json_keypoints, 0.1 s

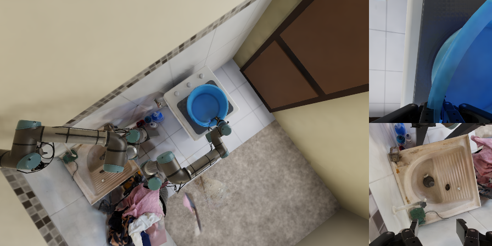R 420 -288 586, 19 13 -97, 8 99 15, 62. L -759 -25 164, -18 -27 -95, 29 -93 21, 10. Camera -420 -67 1495, -3 -5 -100, -90 43 1
{"right": {"points": [397.1, -303.9, 702.4, 417.2, -328.7, 579.6, 423.5, -247.7, 591.8]}, "left": {"points": [-737.2, 8.2, 277.4, -754.4, -38.3, 167.1, -763.0, -10.8, 160.8]}}

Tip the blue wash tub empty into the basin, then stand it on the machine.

{"right": {"points": [397.3, -303.8, 702.4, 417.2, -328.5, 579.6, 423.5, -247.7, 591.7]}, "left": {"points": [-737.1, 8.2, 277.4, -748.5, -56.8, 171.3, -768.9, 7.8, 156.6]}}
